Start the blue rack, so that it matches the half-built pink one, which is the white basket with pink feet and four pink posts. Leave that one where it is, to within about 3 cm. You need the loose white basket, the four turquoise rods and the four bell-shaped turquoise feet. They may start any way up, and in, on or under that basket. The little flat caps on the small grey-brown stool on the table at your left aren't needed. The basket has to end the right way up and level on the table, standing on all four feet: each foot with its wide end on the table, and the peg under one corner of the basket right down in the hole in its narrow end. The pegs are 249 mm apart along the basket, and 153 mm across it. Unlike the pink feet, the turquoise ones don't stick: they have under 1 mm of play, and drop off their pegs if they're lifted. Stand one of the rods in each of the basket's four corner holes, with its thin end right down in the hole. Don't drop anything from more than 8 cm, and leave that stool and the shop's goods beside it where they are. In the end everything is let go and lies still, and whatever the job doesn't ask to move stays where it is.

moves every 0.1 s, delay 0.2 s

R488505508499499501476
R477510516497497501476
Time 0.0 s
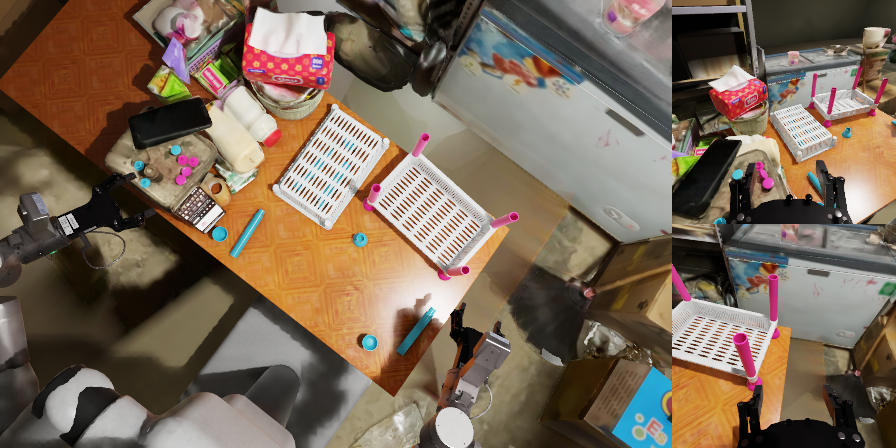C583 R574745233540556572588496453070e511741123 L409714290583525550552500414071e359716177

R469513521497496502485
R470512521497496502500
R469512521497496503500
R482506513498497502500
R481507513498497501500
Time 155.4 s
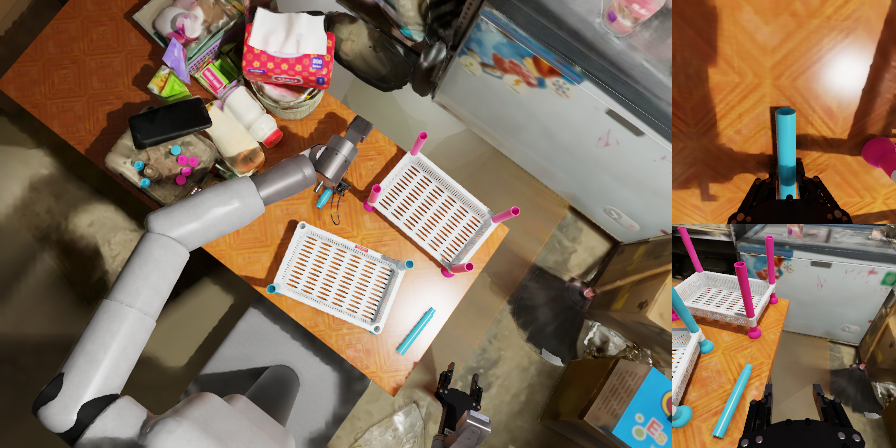C583 R567757203535550579591500459047e519707076 L495787309500600500585500447020e432697269

L500500500500500500494
L500494500500500500494
L500488500500500500494
L501484501501500500504
L501483502
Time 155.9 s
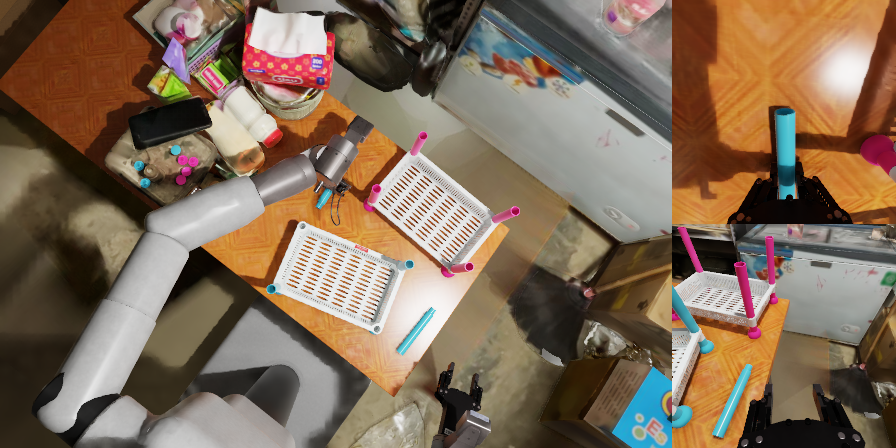C583 R567757203535550579591500459047e519707076 L495786309500600500585500447019e431697269

L501489501
L500489501502500498500
L499487500502501497500
L498485499502501497500
L498484499503501497500
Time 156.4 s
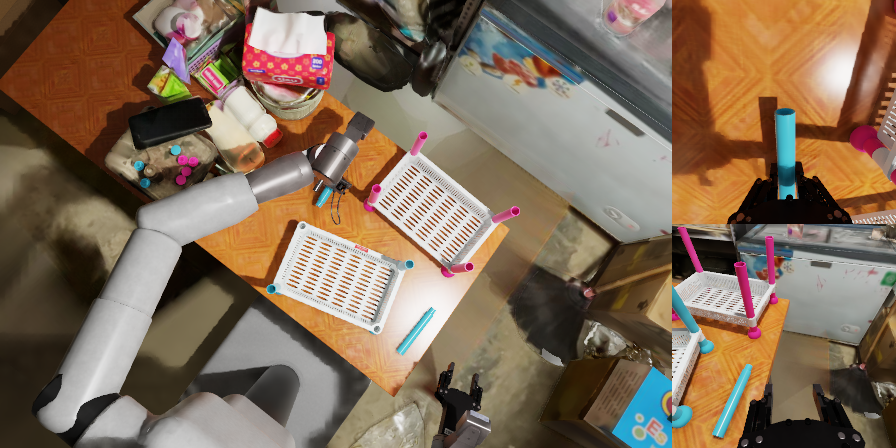C583 R567757203535550579591500459047e519707076 L495779308501600501585500447019e428695271

L499484499503501497500
L499485499502501498500
L498486497505502495500
L497486495508503491500e463493507
L495490492507504491500e463494505
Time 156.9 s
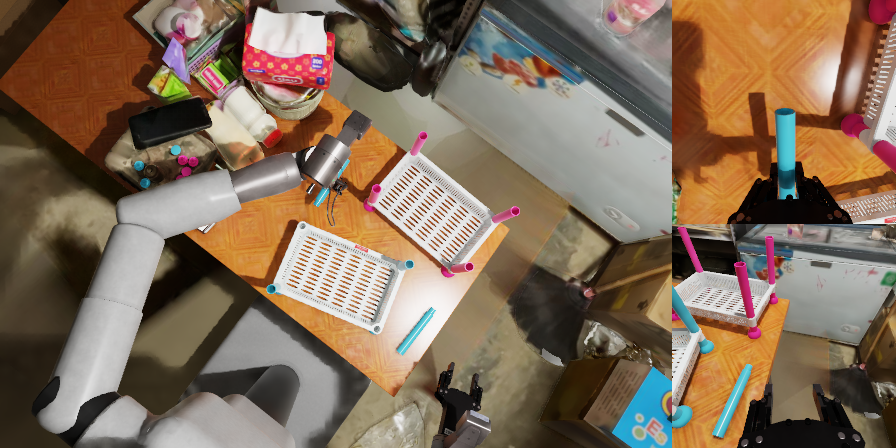C583 R567757203535550579591500459047e519707076 L495772308506600506584498445019e419693274

L493491492509505491500
L494491490510505489500
L495495490506503492500
L495495490506503492500
L495492491510504489500
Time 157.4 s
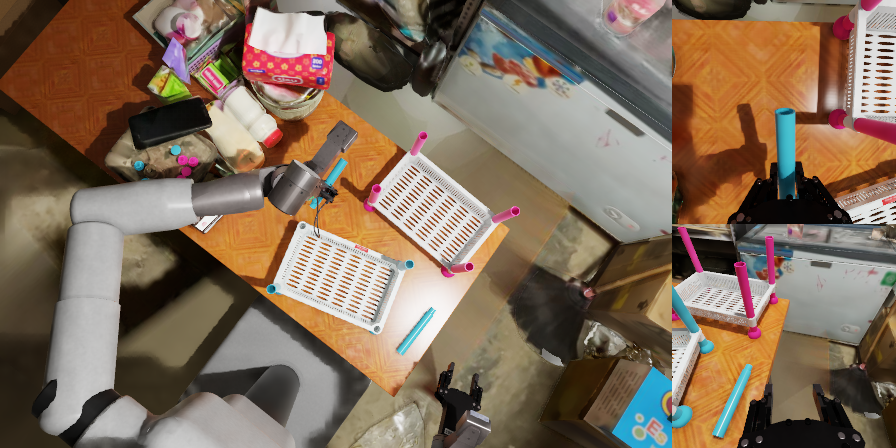C583 R567757203535550579591500459047e519707076 L493767305524595521579493439019e401692275

L494495491506503493500
L494496489506504493500
L495492491510504489500
L493497490506503493500
L493497489505504493500
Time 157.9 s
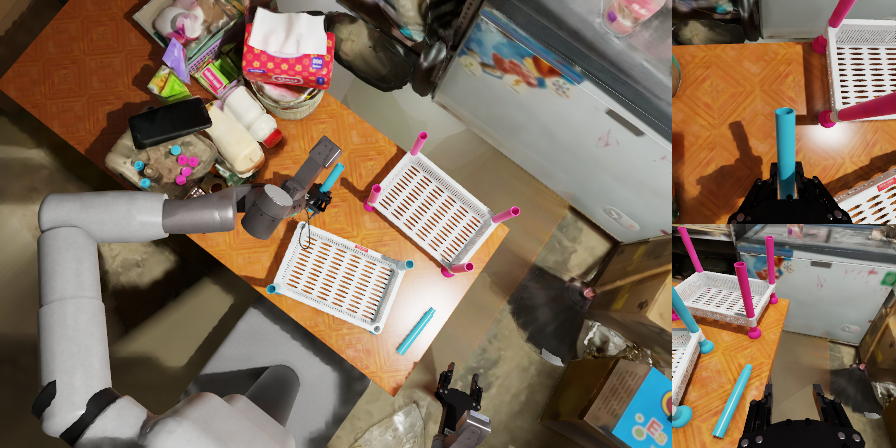C583 R567757203535550579591500459047e519707076 L492763302541585533574490433019e388692272

L494492491509504489500
L492497491506503493500
L493498489506503494500
L495492491509504490500
L494498489505503493500
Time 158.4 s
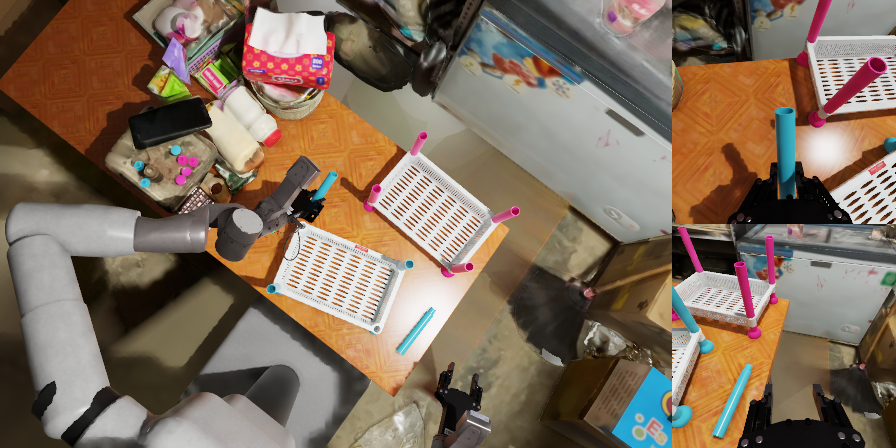C583 R567757203535550579591500459047e519707076 L489759298555573541568489428019e376691267

L492499490506503493500
L494492490510504489500
L492499490505503494500
L492499489505503494500
L494491491509504489500
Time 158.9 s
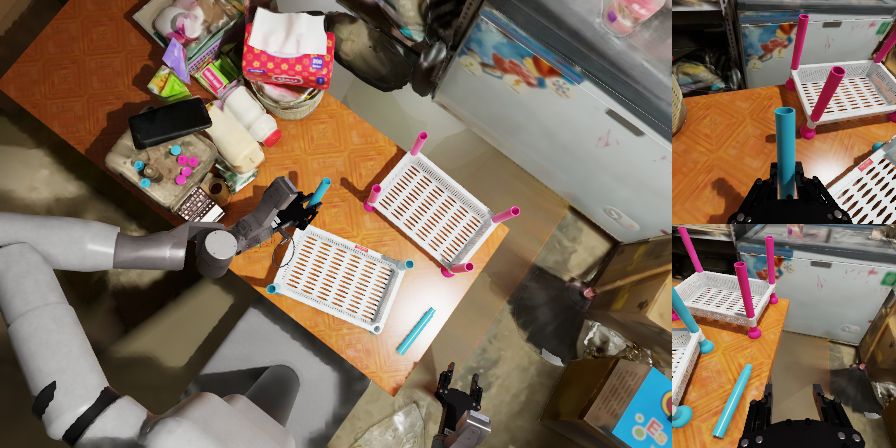C583 R567757203535550579591500459047e519707076 L488756295569556546561490422019e368689263

L493499490505503493500
L493499491506502494500
L494492490510504490500
L493499492505503493500
L492501494505502494500
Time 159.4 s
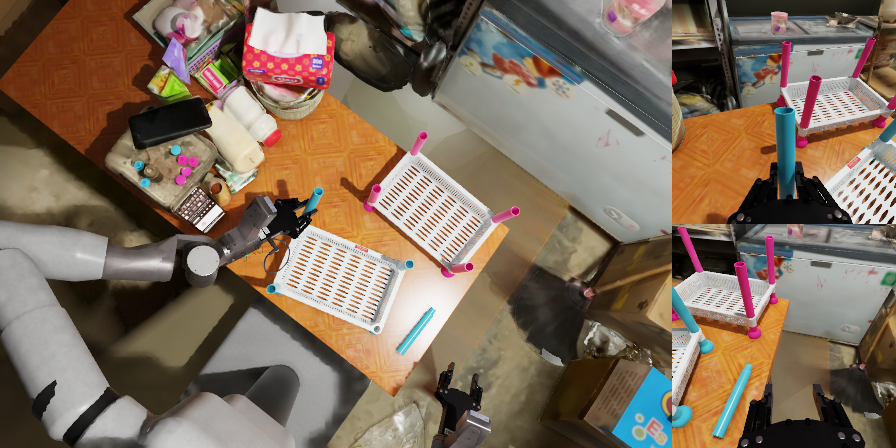C583 R567757203535550579591500459047e519707076 L486751291580536549554492416019e364689260

L493493493510503490500
L493499494506502493500
L494502495504502495500
L496497494506503493500
L495500493505502494500
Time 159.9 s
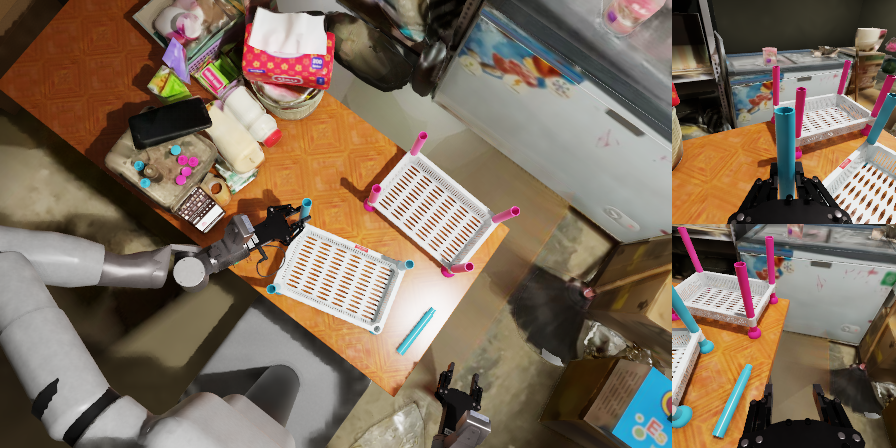C583 R567757203535550579591500459047e519707076 L483748287586518548549496413019e362690258

L495501495504501495500
L497503497503501497500
L498506499
L499506499501500499500
L499505498501501498500
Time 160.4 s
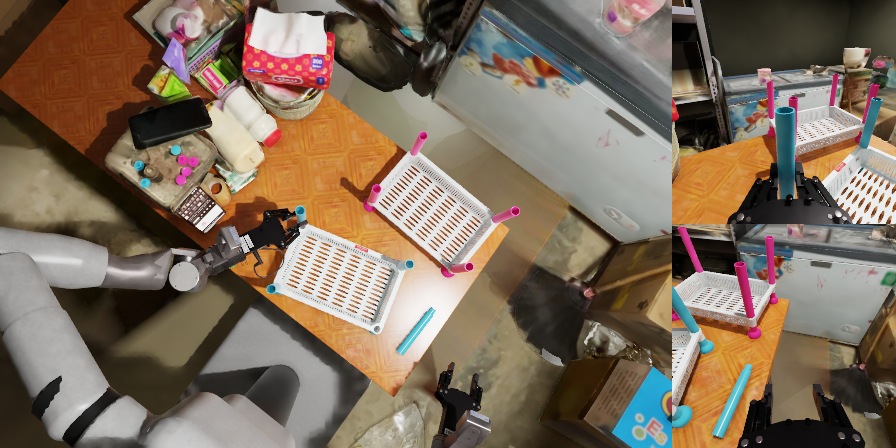C583 R567757203535550579591500459047e519707076 L482748285589507546546499411019e363692258

L499506498
L499505498501500499500
L499504498
L499506499501501499500
L499505499
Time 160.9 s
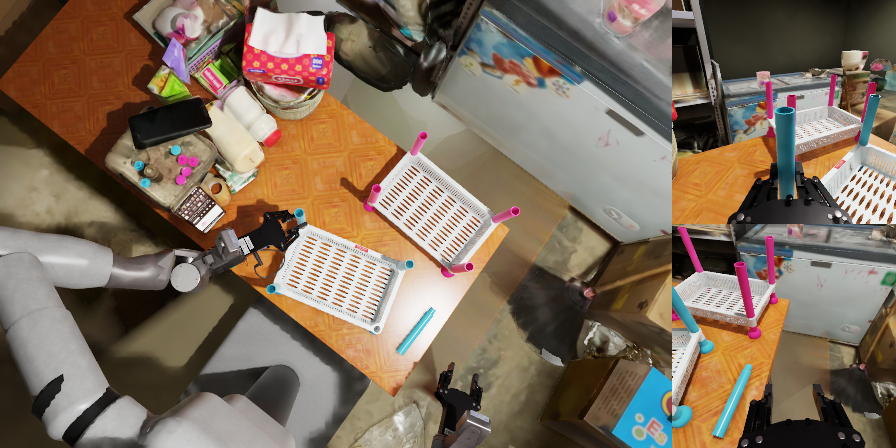C583 R567757203535550579591500459047e519707076 L482750284589504545545499411019e364695258

L499505499501500499500
L499504498501500498500
L499505498
L499505499501500499500
L499502499
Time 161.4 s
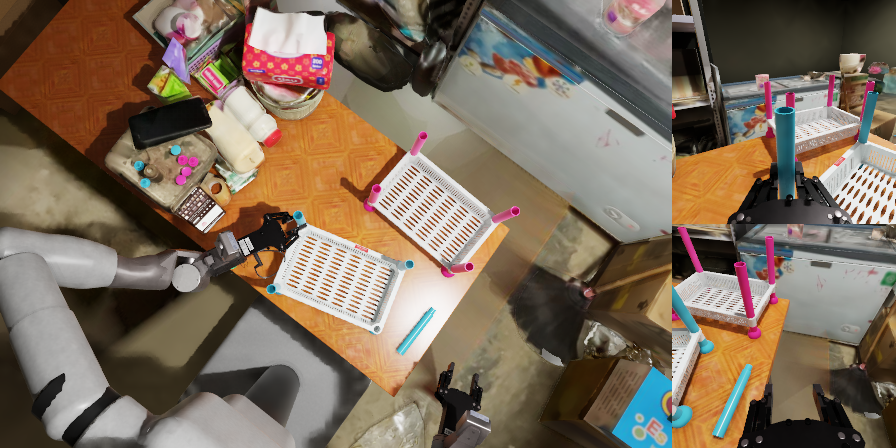C583 R567757203535550579591500459047e519707076 L481752284590501544544500410019e365697258

hold
hold
hold
L500503500e501501500
L500508500e503505500
L500509500e503505500
